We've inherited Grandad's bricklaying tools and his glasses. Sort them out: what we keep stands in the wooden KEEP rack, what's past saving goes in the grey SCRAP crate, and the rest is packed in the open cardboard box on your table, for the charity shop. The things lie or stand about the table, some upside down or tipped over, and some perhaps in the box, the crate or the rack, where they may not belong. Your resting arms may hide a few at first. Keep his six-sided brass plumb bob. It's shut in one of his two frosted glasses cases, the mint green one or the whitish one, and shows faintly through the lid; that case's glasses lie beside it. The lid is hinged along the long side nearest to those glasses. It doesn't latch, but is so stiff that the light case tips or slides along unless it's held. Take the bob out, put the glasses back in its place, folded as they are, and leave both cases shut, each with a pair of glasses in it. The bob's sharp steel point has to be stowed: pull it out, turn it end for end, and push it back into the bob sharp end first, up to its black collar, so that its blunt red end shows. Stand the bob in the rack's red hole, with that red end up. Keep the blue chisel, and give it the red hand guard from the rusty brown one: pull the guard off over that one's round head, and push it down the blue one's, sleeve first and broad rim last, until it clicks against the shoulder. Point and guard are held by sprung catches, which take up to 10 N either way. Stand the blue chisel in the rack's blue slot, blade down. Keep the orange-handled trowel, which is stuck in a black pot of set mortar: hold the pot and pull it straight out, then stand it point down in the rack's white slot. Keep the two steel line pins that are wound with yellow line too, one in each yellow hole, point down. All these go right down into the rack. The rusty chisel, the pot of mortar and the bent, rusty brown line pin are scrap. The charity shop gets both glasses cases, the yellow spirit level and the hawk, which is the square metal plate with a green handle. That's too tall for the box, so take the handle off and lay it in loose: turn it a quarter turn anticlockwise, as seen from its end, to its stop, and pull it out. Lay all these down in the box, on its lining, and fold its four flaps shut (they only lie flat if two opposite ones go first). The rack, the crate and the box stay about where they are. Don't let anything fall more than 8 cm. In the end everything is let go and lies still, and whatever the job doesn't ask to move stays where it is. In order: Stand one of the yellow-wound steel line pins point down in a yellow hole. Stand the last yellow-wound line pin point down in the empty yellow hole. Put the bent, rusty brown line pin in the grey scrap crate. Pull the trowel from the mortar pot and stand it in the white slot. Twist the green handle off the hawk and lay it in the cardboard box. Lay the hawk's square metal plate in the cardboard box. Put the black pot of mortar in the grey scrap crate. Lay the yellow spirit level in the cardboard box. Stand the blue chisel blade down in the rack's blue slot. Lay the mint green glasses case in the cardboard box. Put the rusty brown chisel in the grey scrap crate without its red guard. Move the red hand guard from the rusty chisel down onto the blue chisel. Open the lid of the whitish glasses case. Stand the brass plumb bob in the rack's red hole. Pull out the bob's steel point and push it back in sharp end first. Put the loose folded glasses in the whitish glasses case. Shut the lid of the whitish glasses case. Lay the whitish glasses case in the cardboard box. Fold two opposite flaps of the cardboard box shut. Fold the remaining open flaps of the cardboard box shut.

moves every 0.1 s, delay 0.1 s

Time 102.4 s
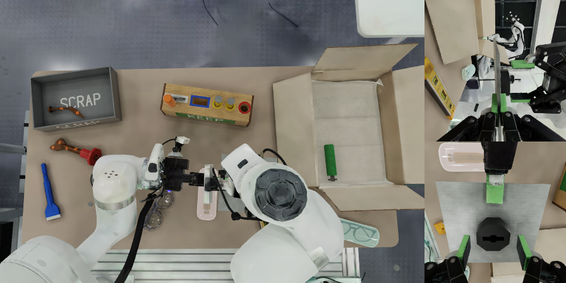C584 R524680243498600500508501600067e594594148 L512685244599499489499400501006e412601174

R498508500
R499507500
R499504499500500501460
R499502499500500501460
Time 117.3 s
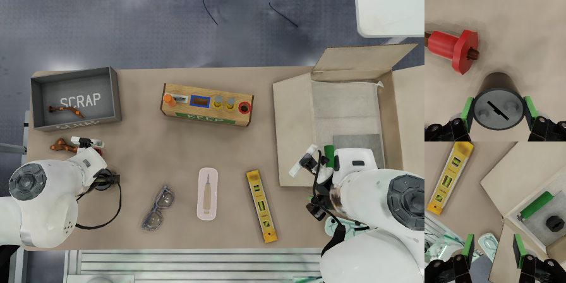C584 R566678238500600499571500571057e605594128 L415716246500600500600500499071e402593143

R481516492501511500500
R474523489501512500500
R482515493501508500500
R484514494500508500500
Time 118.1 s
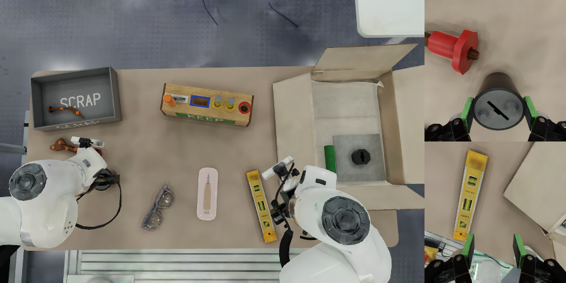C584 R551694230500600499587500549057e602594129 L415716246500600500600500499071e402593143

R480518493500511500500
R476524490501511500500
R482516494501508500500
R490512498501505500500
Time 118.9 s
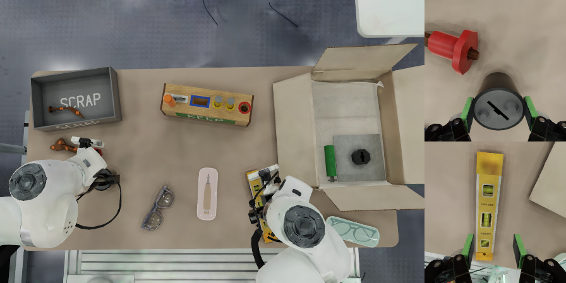C584 R541709225501600499596500529057e598593134 L415716246500600500600500499071e402593143

R495505499
R495505499501502501500
R495504500
R495505500500502500500
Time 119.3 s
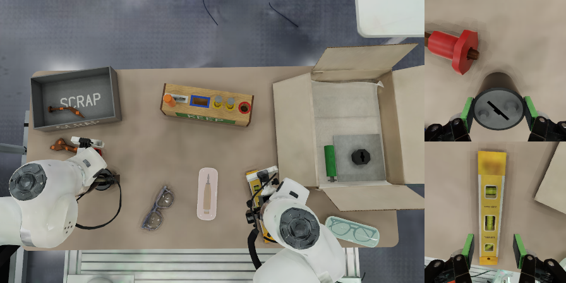C584 R539712225500600500596500526057e597593136 L415716246500600500600500499071e402593143

R495505500
R496502501
R498499502
R499497501
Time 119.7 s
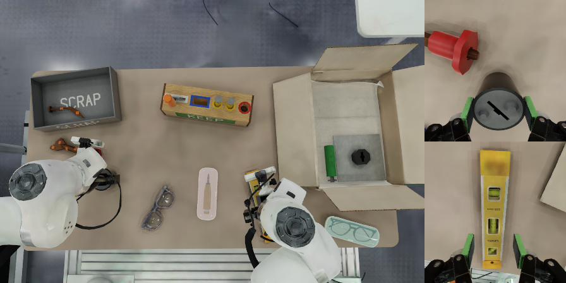C584 R538714224500600499597500525057e597593137 L415716246500600500600500499071e402593143

R499497501
R500498500
hold
hold
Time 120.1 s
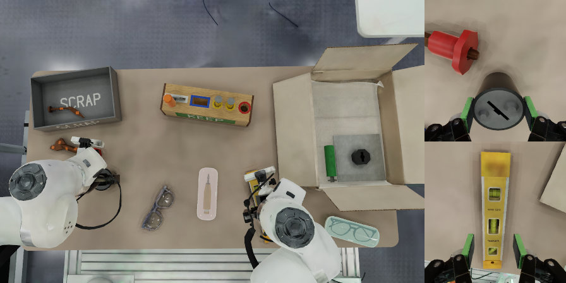C584 R538713224500600500597500525057e596593138 L415716246500600500600500499071e402593142

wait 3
R500507501 L499485504500502500490
R500514501 L499471507500503500490
R499519503 L498462507499504500490
R498516503 L498468511499506500490
R499512502 L497473519500507500490
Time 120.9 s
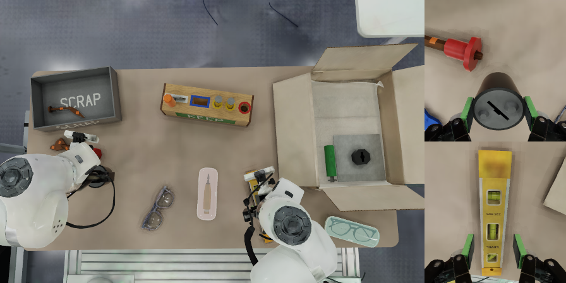C584 R538718225500600499597500525057e596594140 L415705249500600500600500494071e402593141

R500511501 L497474523500507500490
R499512501 L496478526499507500490
R499512502 L496482529499507500490
R499512502 L495486531499507500490
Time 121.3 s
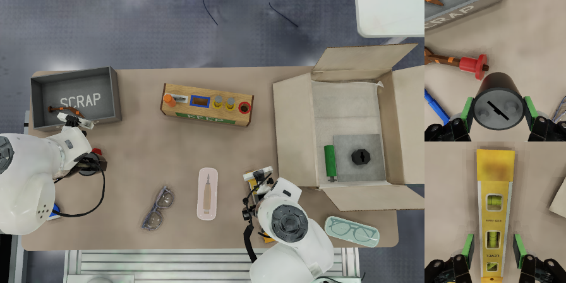C584 R538723225500600499597500525057e595594143 L413694261500600501598500482071e401593147

R500507501500500500460 L495489532499508500490
R499503501500500500460 L495492533499508500490
R499500501500500500460 L495495534499507500490
R499500501500500500460 L496498534499507500490
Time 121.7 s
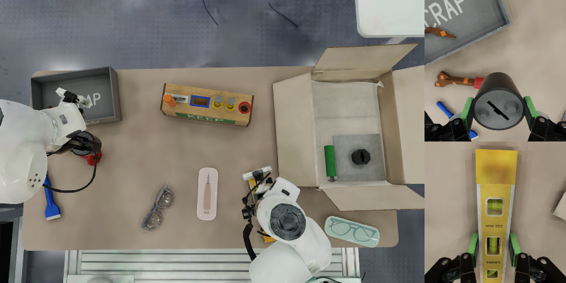C584 R538725225500600499597500525039e594594145 L410692275500600500596500471071e401595159

R500500501500500500460 L495499534500508499490
R500500501500500500460 L495501534500507499490
R500500501500500500460 L495505533499507500490
L496507533499508500490
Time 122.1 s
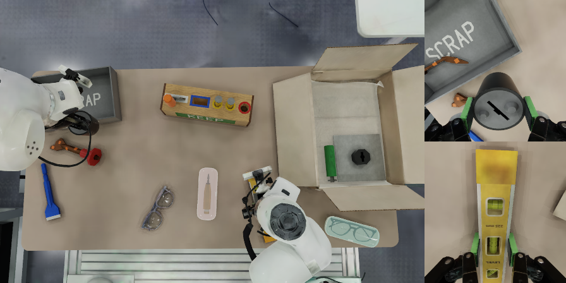C584 R538725225501600500597500525039e594594145 L408693289500600500592500461071e400599173

L496508533500507500490
L496514529500507499490
L497519525500507500490
L497521523500506500490
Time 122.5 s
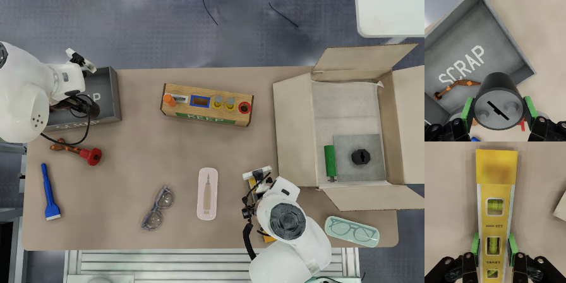C584 R538725225500600500597500525039e594594145 L406698300500600500588500453071e399604183

L498510514500504500490
L500509504
L500511498
L501516499
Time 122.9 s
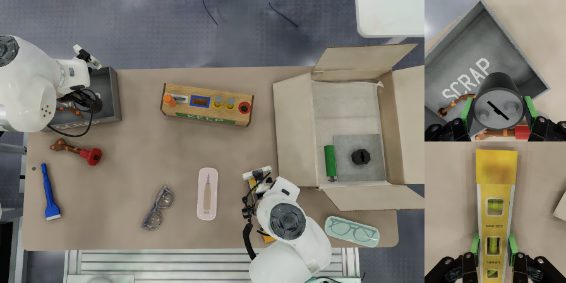C584 R538725225500600500597500525039e594594145 L406706304500600500586500449071e399609189

L501514501
L500509501
L500506500
L500505500
